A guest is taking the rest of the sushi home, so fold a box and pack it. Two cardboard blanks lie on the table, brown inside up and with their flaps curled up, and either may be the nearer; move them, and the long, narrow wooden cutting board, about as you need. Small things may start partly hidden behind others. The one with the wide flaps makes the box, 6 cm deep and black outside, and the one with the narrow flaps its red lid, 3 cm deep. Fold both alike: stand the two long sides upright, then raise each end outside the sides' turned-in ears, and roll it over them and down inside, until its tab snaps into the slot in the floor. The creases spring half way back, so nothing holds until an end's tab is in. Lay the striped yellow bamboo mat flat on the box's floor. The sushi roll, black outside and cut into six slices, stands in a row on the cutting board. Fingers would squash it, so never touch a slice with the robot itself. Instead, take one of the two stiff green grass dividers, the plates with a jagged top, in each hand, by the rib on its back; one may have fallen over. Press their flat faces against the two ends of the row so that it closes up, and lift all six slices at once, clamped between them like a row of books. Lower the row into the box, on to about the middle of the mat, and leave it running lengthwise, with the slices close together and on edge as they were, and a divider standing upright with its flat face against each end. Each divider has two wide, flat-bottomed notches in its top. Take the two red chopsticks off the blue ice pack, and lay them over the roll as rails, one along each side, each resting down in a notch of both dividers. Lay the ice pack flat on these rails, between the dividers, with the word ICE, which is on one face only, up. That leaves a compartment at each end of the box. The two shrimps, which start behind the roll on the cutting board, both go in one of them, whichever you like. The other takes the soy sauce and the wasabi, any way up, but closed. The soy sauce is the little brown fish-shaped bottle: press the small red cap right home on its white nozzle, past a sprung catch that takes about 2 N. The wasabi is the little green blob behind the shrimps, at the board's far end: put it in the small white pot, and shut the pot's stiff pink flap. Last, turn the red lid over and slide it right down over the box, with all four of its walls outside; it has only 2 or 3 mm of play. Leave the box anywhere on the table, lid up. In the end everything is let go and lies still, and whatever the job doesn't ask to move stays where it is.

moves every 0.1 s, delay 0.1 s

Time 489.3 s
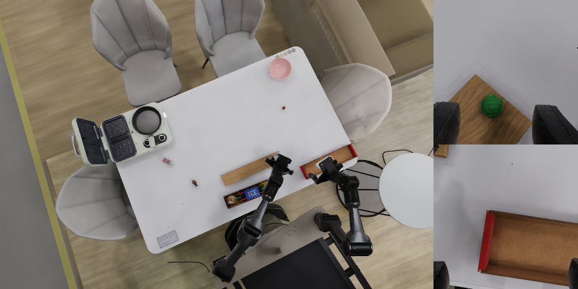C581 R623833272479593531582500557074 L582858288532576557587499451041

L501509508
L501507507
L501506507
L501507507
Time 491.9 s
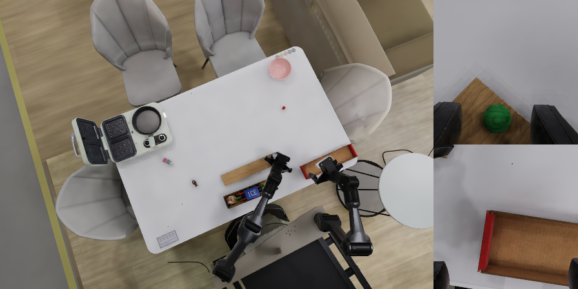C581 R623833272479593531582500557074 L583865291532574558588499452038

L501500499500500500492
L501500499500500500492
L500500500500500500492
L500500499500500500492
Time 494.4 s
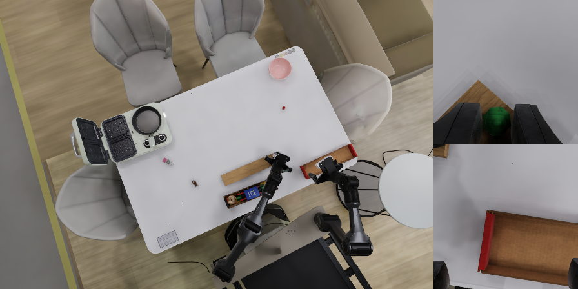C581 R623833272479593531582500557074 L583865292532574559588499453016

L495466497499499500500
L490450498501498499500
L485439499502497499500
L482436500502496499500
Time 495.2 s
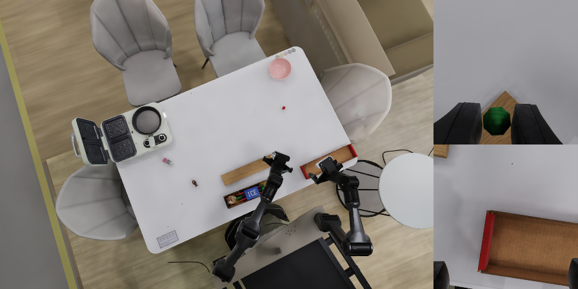C581 R623833272479593531582500557074 L574840290527575560591499460016

L460498501501489500500
L456500500501488500500
L467499502502491499500
L466499502502491499500
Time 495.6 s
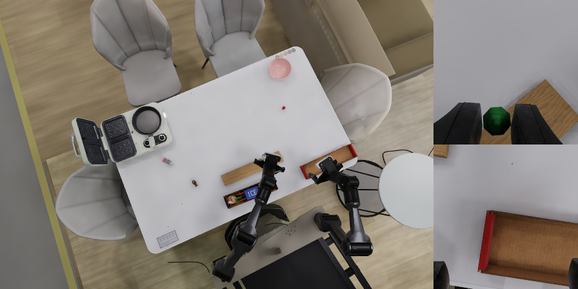C581 R623833272479593531582500557074 L562839288520575563596500471016

L461500501502490500500
L455501500502488500500
L467501501502491500500
L465502501501490500500
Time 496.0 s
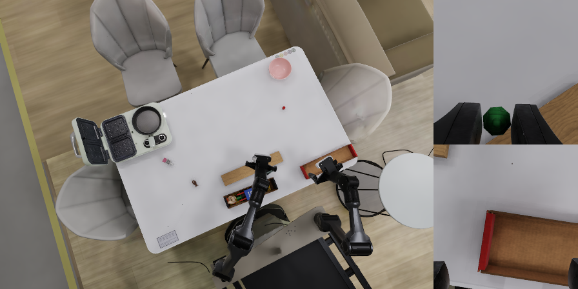C581 R623833272479593531582500557074 L550838288513575565598499482016

L461503501501490501500
L455504499501488501500
L466504500501491501500
L464504500501491501500
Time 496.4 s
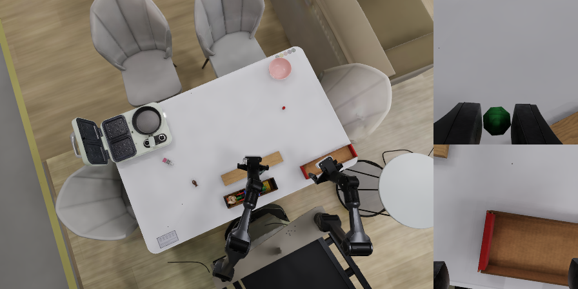C581 R623833272479593531582500557074 L538838287505574567600499494016

L460504500500490501500
L455505499500488501500
L466505499500491501500
L463506499500491501500
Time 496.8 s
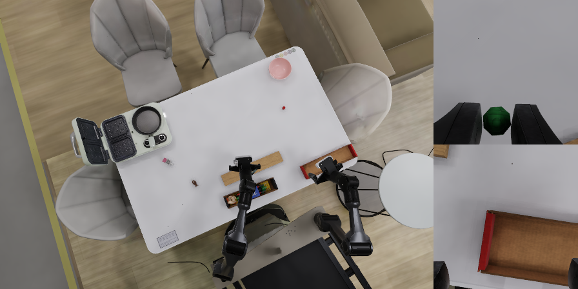C581 R623833272479593531582500557074 L528837286498574567600499504016

L460507499500490501500
L455507498500489501500
L464507499500491502500
L463507498499491502500
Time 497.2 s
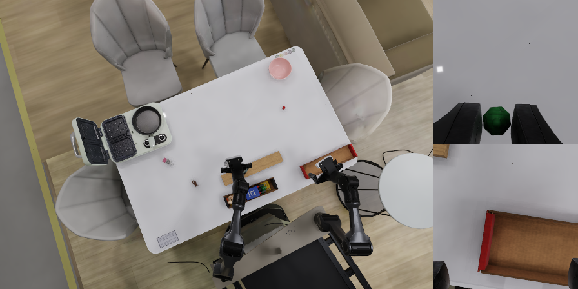C581 R623833272479593531582500557074 L516837286491573567599498516016

L459507498499490502500
L455508497499489502500
L463509497499491502500
L462509496498491502500
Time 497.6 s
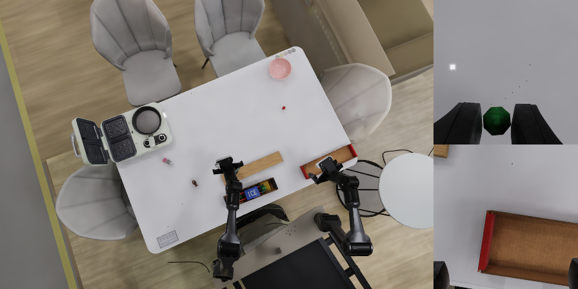C581 R623833272479593531582500557074 L503837285482573566596498529016

L459508496498490502500
L454508496498489502500
L463509496498491502500
L461509495498490502500
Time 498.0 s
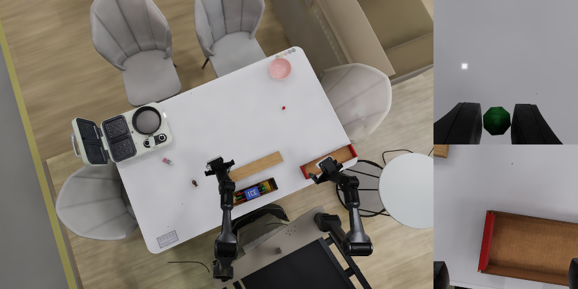C581 R623833272479593531582500557074 L493836284476572565593498537016

L457509495497489502500
L452510494497488502500
L461510496497490502500
L460512496496490502500
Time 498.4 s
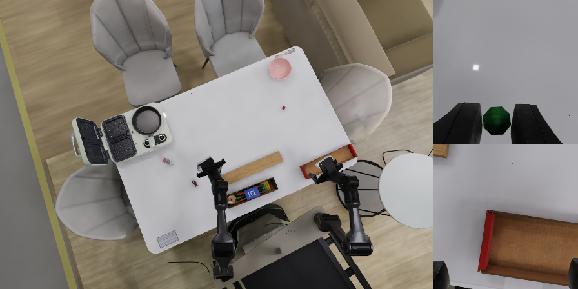C581 R623833272479593531582500557074 L480835283468571562587497549016

L457512496496489502500
L452512495496488502500
L461512495496490502500
L460512494496490502500
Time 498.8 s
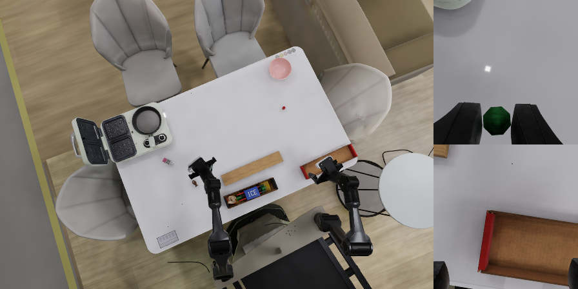C581 R623833272479593531582500557074 L470835283462571559582496557016

L457511494496489502500
L452511494496487502500
L461511494496490502500
L460515493496490502500
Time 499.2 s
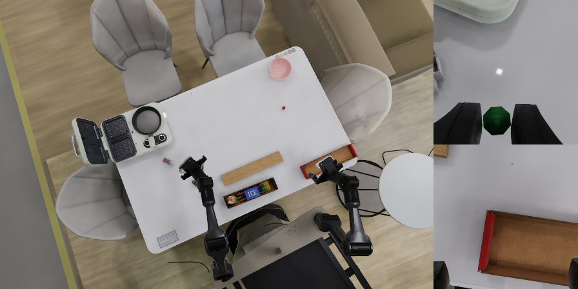C581 R623833272479593531582500557074 L456836282455571554574496568016

L458519493496489502500
L456521493496489502500
L465518493496491502500
L471520493496493502500
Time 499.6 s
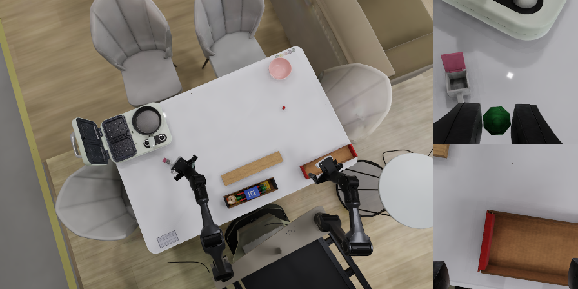C581 R623833272479593531582500557074 L445839281449571548566496575016

L476520494496494502500
L478521495496495502500
L479520495496495502500
L481517495497496502500
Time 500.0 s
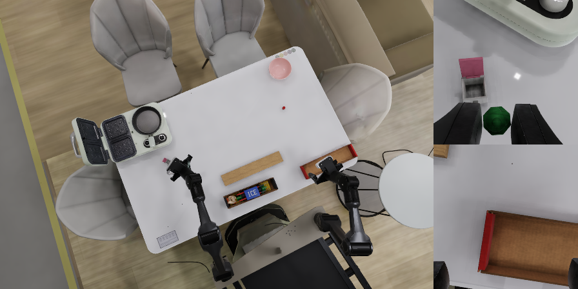C581 R623833272479593531582500557074 L440843280447572545562496579016

L483514496497497502500
L485512496497497503500
L485511497497498503500
L486512496497498503500
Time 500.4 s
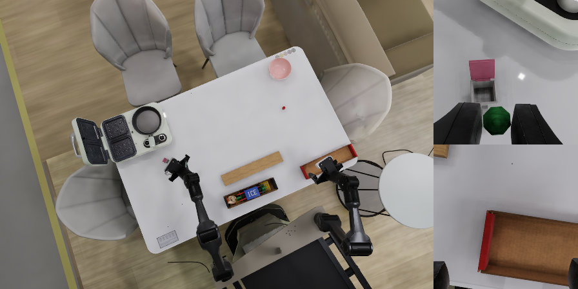C581 R623833272479593531582500557074 L436846280446572543559496581016

L486512496497498502500
L487510496498498502500
L489508497498499503500
L491506497497499503500
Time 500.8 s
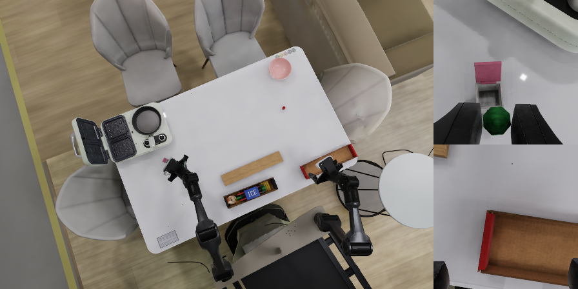C581 R623833272479593531582500557074 L435848279445572542557496582016

L493506496497499503500
L493506496497499502500
L494506496496500502500
L494506496496500502500
